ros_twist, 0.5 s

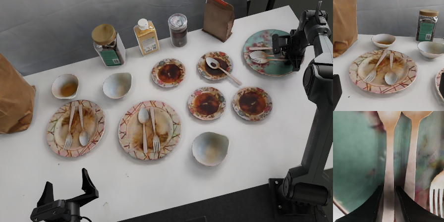R 457 -503 21, 8 -4 -100, 93 -35 9, 11. L 182 312 178, 98 7 -19, 8 -100 4, 100. Camera -19 -13 838, 44 1 -90, -23 -97 -12

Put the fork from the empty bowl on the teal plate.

right_twist: {linear: {x: 0.000, y: -0.001, z: -0.001}, angular: {x: 0.00, y: 0.00, z: 0.00}}
right_gripper: {position: 0.000}
left_twist: {linear: {x: 0.000, y: 0.000, z: 0.000}, angular: {x: 0.00, y: 0.00, z: 0.00}}
left_gripper: {position: 0.100}
